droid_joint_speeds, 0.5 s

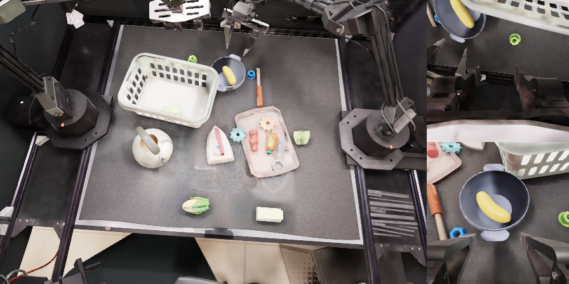R joints -45 50 -39 -143 -97 66, 270 -23 75, -61 25 -75, 36 93 1, 57. L joints 23 -3 11 16 63 -75, 217 120 213, 32 -18 -93, 0 98 -19, 43. Camera -314 29 772, 34 1 -94, 6 -100 2

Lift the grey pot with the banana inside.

[0.00, 0.02, 0.07, 0.04, 0.06, -0.04, 0.00, 0.00, 0.00, 0.00, 0.00, 0.00, 0.00, 0.25]
